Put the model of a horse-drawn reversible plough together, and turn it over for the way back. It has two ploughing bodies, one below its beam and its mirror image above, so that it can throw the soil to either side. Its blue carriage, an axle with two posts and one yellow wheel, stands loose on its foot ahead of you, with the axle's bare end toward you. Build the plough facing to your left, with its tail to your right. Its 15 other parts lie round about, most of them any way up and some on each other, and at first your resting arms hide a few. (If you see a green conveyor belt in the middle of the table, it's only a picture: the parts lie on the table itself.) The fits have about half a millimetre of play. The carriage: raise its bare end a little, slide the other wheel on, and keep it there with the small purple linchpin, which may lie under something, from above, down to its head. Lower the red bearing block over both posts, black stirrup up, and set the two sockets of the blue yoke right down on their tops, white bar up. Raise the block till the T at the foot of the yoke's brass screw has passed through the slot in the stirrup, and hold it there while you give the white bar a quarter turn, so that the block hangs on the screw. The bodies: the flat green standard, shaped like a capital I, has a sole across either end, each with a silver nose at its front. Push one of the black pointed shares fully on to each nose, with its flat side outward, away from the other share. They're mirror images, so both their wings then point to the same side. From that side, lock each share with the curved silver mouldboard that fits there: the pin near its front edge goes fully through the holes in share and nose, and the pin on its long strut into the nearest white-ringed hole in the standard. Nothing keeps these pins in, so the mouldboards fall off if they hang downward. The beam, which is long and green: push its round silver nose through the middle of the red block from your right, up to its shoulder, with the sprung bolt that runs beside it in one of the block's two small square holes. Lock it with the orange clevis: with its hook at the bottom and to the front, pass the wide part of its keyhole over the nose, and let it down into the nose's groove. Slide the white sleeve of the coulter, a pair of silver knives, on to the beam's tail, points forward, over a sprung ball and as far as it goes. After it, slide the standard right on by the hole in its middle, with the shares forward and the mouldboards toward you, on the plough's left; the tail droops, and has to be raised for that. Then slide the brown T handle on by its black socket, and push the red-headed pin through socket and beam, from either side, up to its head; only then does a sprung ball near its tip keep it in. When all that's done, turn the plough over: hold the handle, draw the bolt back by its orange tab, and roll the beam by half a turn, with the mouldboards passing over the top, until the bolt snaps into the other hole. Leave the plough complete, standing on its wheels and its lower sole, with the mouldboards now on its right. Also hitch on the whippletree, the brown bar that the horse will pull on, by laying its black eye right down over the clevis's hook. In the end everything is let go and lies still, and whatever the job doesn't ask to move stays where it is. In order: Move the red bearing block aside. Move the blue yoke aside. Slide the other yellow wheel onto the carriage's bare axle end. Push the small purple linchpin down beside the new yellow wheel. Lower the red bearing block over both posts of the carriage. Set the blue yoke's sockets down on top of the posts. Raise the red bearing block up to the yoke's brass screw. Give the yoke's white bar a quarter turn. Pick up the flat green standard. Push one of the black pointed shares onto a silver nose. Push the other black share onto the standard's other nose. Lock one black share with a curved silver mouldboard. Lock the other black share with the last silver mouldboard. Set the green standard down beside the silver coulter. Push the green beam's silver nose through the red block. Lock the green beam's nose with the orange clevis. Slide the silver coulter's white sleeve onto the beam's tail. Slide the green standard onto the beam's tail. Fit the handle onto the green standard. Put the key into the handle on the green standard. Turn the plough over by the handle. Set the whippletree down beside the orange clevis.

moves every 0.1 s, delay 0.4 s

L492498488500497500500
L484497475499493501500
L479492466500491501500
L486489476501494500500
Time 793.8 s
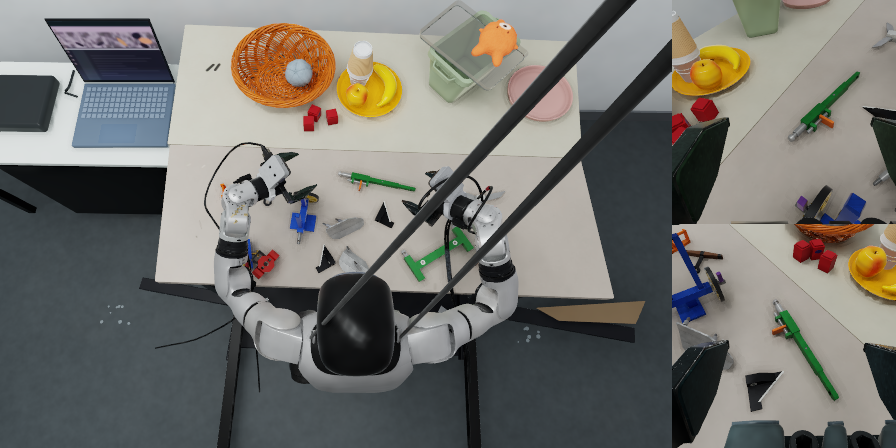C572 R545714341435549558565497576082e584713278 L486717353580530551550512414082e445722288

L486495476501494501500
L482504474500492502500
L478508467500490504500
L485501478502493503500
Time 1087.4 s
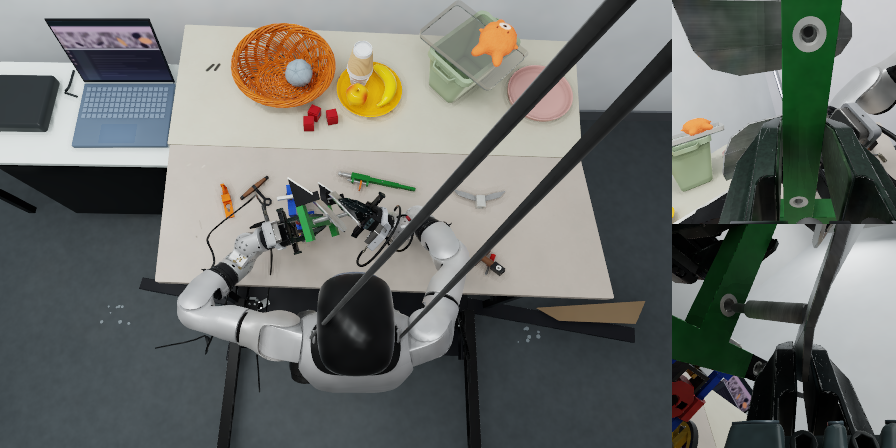C572 R502713333417450523555430546004e559711301 L496704318592464518528525407020e433709275

R496501498
R496502498
R496502498
R497501498
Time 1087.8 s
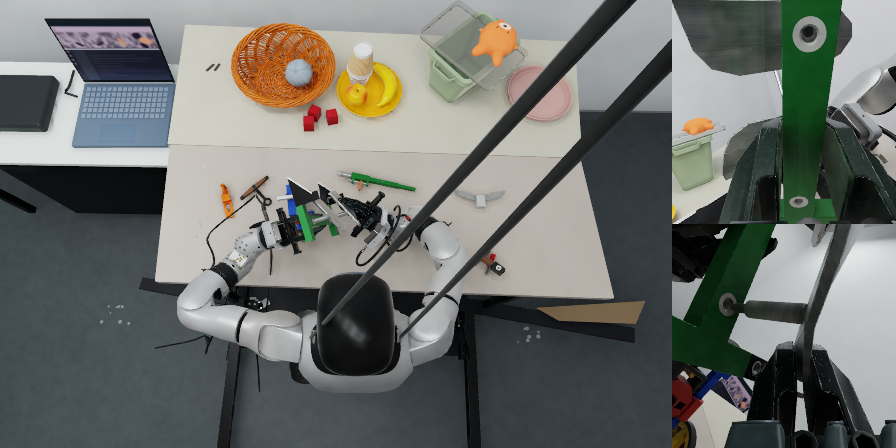C572 R502712333417449524556430545004e559711302 L496704318591464519529525408020e433709275

R498501498
R497501498
R499501498
R501500499
R501500499500496499496
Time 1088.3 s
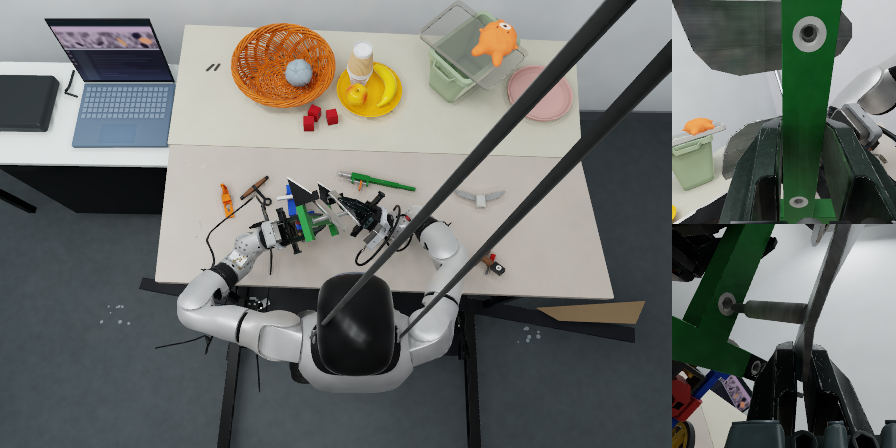C572 R502712333417449524556430545004e559711302 L496704318591464519529525408020e433709275

R501501498499494498496
R499501498499495498496
R497501497500497498496
R496501498
R495502498
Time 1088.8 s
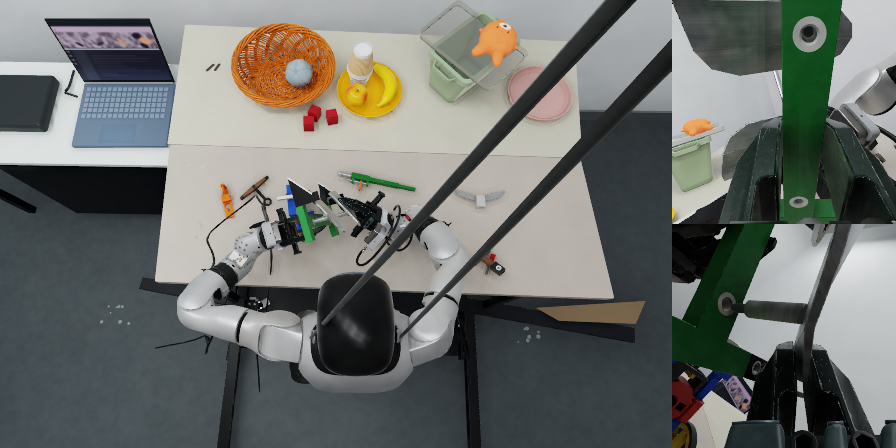C572 R502712333417449522555430546004e559711302 L496704318592464518528525407020e433709275

R495502497
R494502497
R495502497
R496502497
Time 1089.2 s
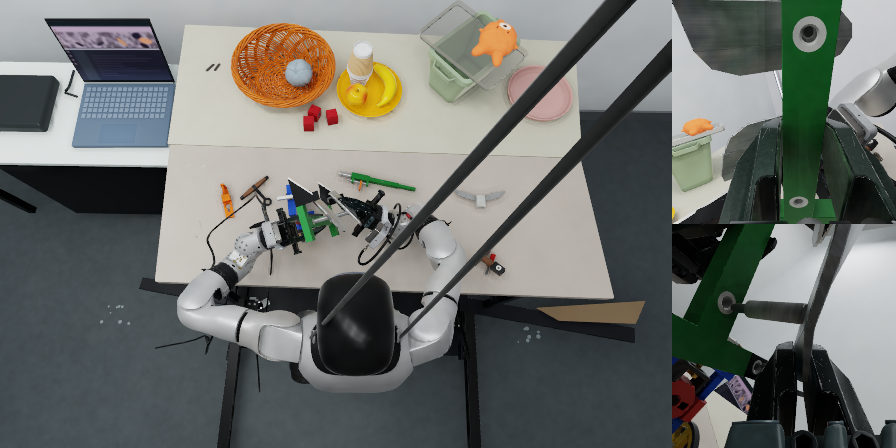C572 R502713333416450521554430547004e558711302 L496704318591464518529525408020e433709275

R496502497
R496502497
R497502497
R497502497
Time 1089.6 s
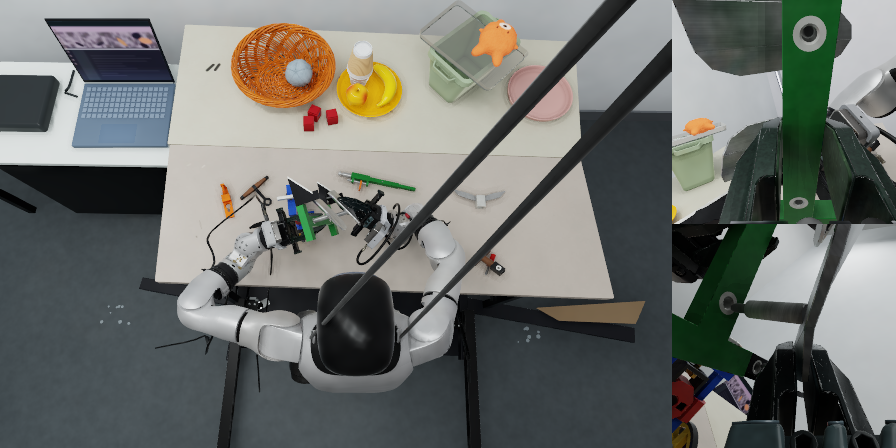C572 R501713333416450522554430547004e557712302 L496704318591464519529525408020e433709275

R497501497
R497501497
R498501498
R498501498
R498501498
